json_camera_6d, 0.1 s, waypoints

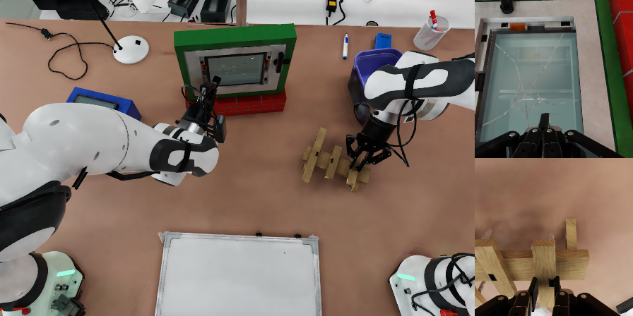R 365 25 907, -22 78 58, 92 36 -13, 23. L -63 -237 899, 38 -86 34, -1 36 93, 0. Camera 927, 1 -38 -93
{"right": {"position": [0.365, 0.025, 0.907], "rotation": [0.312, -0.510, 0.802, 0.925, 0.356, -0.134], "gripper": 0.023}, "left": {"position": [-0.063, -0.237, 0.899], "rotation": [0.926, 0.355, -0.130, -0.009, 0.364, 0.931], "gripper": 0.000}}

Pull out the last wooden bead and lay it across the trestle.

{"right": {"position": [0.365, 0.028, 0.914], "rotation": [0.312, -0.512, 0.800, 0.926, 0.351, -0.137], "gripper": 0.000}, "left": {"position": [-0.066, -0.237, 0.900], "rotation": [0.928, 0.350, -0.127, -0.009, 0.363, 0.932], "gripper": 0.000}}
